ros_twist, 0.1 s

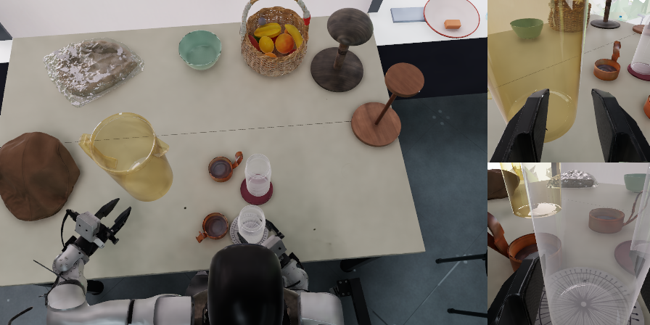R 214 -13 60, 78 63 -1, 63 -78 0, 64. L 251 297 149, 81 -56 -16, -56 -83 2, 34. Camera -3 -5 1077, 36 1 -93, -2 -100 -1

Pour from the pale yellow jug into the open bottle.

right_twist: {linear: {x: 0.000, y: 0.000, z: 0.000}, angular: {x: 0.00, y: 0.00, z: 0.00}}
right_gripper: {position: 0.023}
left_twist: {linear: {x: 0.125, y: 0.195, z: 0.013}, angular: {x: 0.05, y: -0.35, z: 0.74}}
left_gripper: {position: 0.034}
